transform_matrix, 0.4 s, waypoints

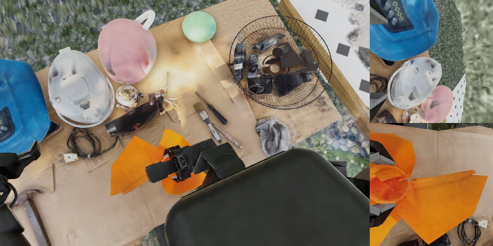R 232 58 111, 9 37 -92, 100 -2 9, 67. L 469 441 208, 76 -29 -58, -37 -93 -2, 107. Camera 162 41 965, 21 -9 -97, -39 -92 0
right matrix: -0.010 0.996 0.088 0.232 0.927 -0.024 0.374 0.058 0.375 0.085 -0.923 0.111; gripper: 0.067
left matrix: 0.530 -0.367 0.764 0.469 -0.229 -0.930 -0.287 0.441 0.816 -0.022 -0.577 0.208; gripper: 0.107

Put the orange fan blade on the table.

right matrix: -0.056 0.995 0.078 0.205 0.929 0.024 0.368 0.124 0.365 0.093 -0.926 0.083; gripper: 0.026
